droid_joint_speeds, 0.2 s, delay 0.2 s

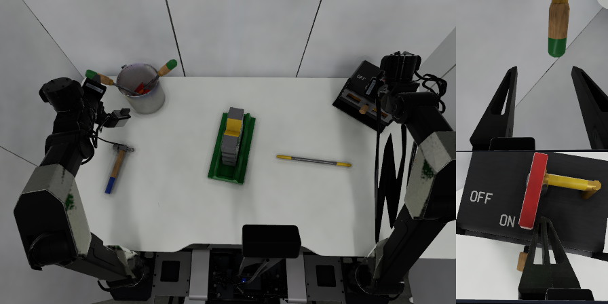R joints 1 116 -99 29 -21 20, 489 -375 157, 66 -34 -67, -45 -89 1, 0. L joints 11 97 -69 -6 0 133, 451 424 215, 90 20 -40, -43 62 -66, 52. Camera 8 42 824, 39 3 -92, 3 -100 -2

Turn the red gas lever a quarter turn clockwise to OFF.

[0.06, 0.22, -0.41, 0.19, -0.05, 0.04, 1.00, 0.00, -0.06, -0.20, 0.24, 0.00, 0.00, 0.45]
